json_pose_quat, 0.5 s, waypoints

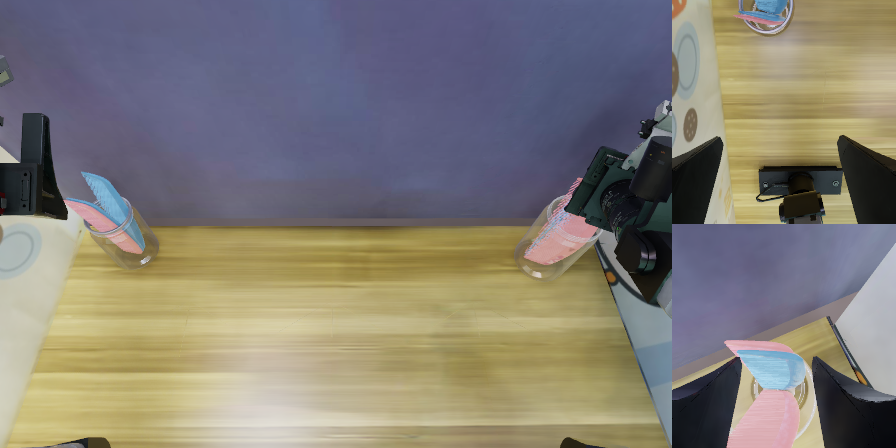R 378 -396 190, 82 -33 -48, -39 -92 -5, 53. L 270 356 321, 48 0 -88, 0 -100 0, 87. Camera 1 3 717, 53 0 -85, 0 -100 0
{"right": {"position": [0.378, -0.396, 0.190], "rotation": [0.082, 0.840, -0.186, 0.504], "gripper": 0.053}, "left": {"position": [0.270, 0.356, 0.321], "rotation": [0.002, 0.969, 0.000, 0.249], "gripper": 0.087}}

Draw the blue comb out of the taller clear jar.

{"right": {"position": [0.383, -0.397, 0.198], "rotation": [0.078, 0.836, -0.181, 0.512], "gripper": 0.052}}
